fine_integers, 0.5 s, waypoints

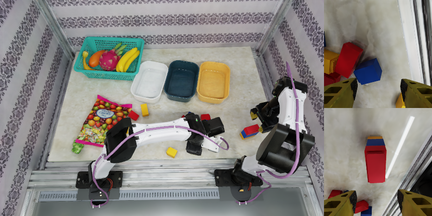R 197 -387 134, -6 12 -99, -96 -29 2, 49. L 131 -127 81, 12 -16 -98, -95 27 -16, 51. Camera -164 10 939, 49 1 -87, -1 -100 -2
19727,-38694,13436,-24660,18384,1761,4908,13078,-12677,8133,18660,-25014,3166,5083

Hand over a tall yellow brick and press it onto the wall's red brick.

19727,-38694,13436,-24744,18318,1798,4972,10577,-3450,8533,16623,-28735,-2092,5160
